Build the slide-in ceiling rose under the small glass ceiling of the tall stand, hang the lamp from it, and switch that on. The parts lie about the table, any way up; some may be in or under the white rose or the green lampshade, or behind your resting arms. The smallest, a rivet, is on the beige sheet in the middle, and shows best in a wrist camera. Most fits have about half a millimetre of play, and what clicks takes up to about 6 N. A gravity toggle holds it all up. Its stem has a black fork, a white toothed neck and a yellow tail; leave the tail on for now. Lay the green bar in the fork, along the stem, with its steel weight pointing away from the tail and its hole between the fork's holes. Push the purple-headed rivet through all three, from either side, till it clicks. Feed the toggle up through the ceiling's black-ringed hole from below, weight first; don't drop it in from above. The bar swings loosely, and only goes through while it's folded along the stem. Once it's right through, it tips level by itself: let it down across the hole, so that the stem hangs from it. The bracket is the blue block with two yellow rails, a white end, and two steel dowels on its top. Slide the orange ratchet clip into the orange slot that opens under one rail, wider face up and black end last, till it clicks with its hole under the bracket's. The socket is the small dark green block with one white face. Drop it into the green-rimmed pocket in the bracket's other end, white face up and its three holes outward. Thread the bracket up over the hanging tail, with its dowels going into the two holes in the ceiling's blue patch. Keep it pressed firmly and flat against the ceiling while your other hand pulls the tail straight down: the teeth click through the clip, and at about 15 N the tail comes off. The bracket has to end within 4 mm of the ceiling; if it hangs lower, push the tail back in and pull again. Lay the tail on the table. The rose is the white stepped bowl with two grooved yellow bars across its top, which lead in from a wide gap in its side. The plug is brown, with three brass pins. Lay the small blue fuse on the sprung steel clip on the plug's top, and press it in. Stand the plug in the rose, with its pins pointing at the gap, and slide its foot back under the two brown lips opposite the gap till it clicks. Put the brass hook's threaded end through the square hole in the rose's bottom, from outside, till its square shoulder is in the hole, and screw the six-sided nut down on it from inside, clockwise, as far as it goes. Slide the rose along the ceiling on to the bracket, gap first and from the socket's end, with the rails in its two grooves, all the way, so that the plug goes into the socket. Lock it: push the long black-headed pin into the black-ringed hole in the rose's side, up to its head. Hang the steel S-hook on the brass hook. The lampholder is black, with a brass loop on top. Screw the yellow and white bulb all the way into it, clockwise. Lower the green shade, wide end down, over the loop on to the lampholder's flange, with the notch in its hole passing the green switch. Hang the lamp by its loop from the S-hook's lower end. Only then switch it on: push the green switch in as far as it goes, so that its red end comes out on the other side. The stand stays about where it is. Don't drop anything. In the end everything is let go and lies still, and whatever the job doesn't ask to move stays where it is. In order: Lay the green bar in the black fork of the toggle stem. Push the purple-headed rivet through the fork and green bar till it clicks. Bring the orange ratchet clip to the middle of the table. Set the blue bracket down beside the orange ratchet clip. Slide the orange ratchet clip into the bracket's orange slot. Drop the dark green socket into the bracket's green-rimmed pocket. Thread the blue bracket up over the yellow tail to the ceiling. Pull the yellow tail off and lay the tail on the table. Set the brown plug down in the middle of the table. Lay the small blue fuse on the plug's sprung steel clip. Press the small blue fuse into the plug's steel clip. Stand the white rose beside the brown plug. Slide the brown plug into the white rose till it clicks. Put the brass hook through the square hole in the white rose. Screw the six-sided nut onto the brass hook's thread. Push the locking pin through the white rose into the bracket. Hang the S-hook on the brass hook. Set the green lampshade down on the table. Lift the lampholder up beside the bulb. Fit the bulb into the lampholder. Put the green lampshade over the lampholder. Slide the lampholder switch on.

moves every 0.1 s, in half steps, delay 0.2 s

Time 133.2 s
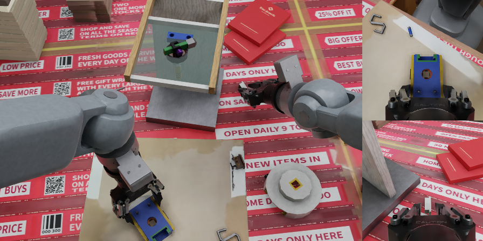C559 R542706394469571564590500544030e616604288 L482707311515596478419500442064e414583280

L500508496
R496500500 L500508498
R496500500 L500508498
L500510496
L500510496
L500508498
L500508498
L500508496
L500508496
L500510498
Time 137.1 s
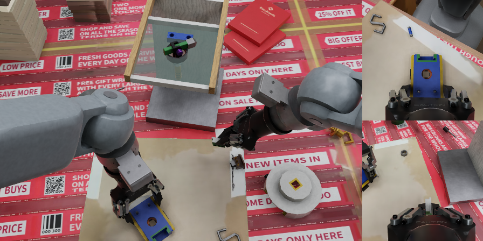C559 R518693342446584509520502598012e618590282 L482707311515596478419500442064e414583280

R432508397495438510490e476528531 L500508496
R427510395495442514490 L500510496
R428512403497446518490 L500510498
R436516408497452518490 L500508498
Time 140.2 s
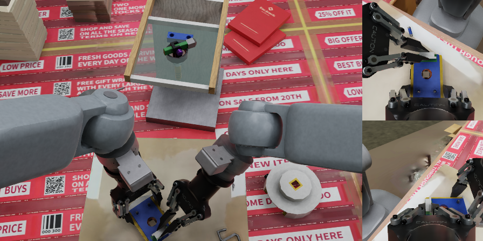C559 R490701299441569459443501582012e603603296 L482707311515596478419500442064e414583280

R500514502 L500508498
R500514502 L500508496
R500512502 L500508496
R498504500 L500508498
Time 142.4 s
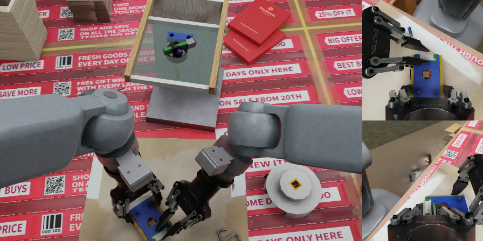C559 R491702300441569458443501582021e603604296 L482707311515596478419500442064e414583280

R513480513 L500508496
R504490506 L500508498
L500508498
L500508496
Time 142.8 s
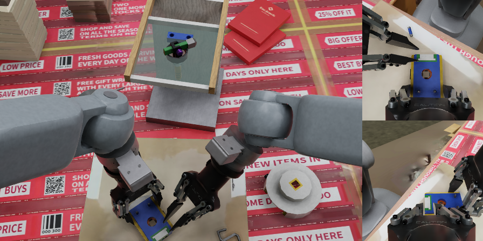C559 R494698303441570459443501582021e606602294 L482707311515596478419500442064e414583280

L500508496
L500508498
L500508498
L500508496
L500508496
L500508498
L500508498
L500508496
L500508496
L500508498500500500514
L500508498500500500511
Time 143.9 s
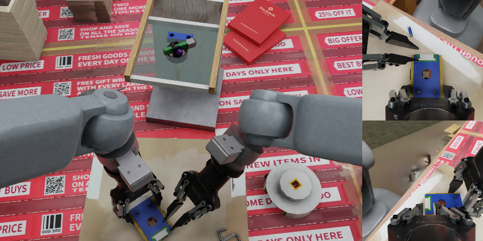C559 R494697303441569459443501582021e606601294 L482707311515596478419500442064e414583280

L498506496500500500509
L498504496
L494486500
L492470503
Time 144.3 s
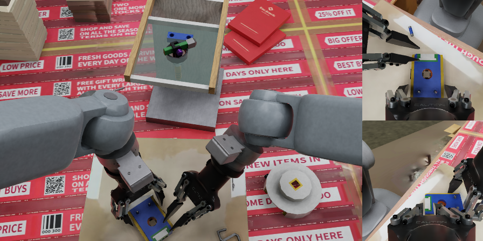C559 R494697303441569459443501582021e606601294 L483708311516596479419501442074e414583280

L493458508
L495458508
L498474506
L500490504
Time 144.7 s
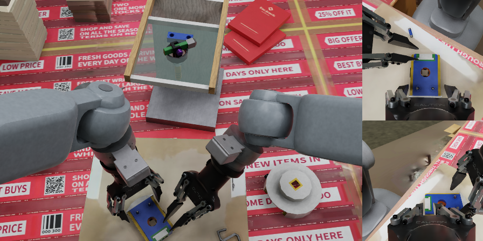C559 R494697303441569459443501582021e606601294 L481702312515596479419500442074e413581278

hold
hold
R509484513516490501540 L496494500
R518466525534478504540 L490490499
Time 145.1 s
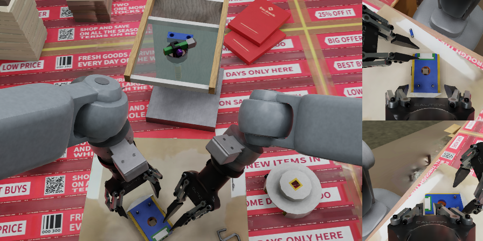C559 R494697303441569459443501582021e606600294 L481700313516597479419500442074e412579277

R516448529550466503540 L482484503
R512444525558460502528 L478482503
R497446512560454500517e507460484 L478482503
R492458505558452496508e501468490 L478482503
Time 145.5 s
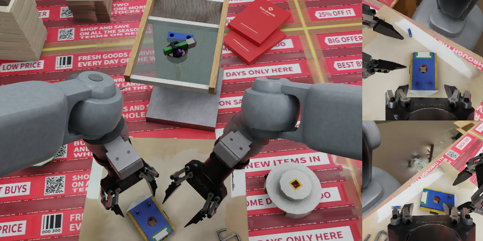C559 R498691308447579468429479568066e608594292 L479698313516596479419501442074e411579276

R478470493555448494500 L476482504
R473480490553446489500 L476482504
R467496486549446485500 L478482505
R463506488547444483500 L478482505
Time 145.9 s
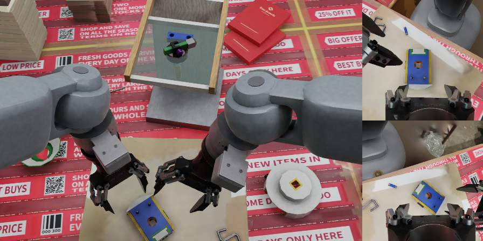C559 R495683310460591490409463520079e604585291 L474694314516596479419500442074e408577273

R461524489545442479500e420488535 L476484504
R458536495544444477500e407498538 L476484504
R460554495536448474500 L478484505
R466562502532450474500 L480484505
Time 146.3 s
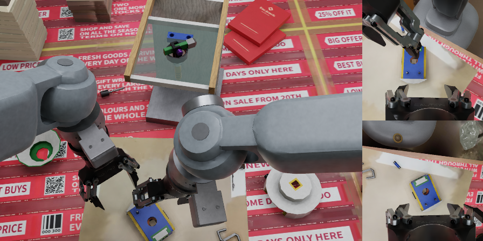C559 R488686310474596509407478471079e589580296 L469691314516596479419500442074e406576270

R477556511523462479500 L484488503
R485546513515474483500e446534523 L488490501
R493526510509488491500e477532515 L494494500
R492510499
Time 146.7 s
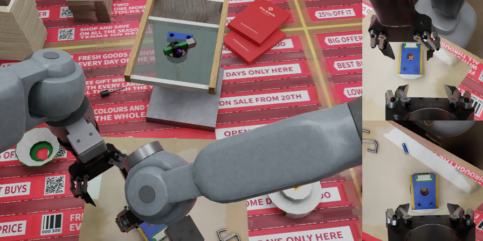C559 R483697311486597522418500443079e574581301 L466688315516596479419500442074e404575268

R496500502
hold
hold
hold
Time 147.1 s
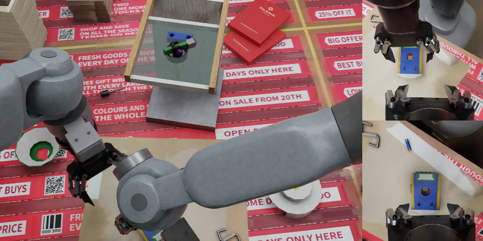C559 R482698311486597522419501442079e571585303 L466688315516596479419500442074e404575268

R501520510500502502500
R503540518
R505546514
R499540510e507554512
R498528506e509552511
R498520502
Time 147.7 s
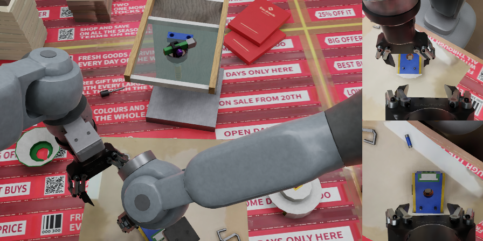C559 R482704313485596523418501442079e571589304 L466688315516596479419500442074e404575268

R498506502
hold
hold
hold
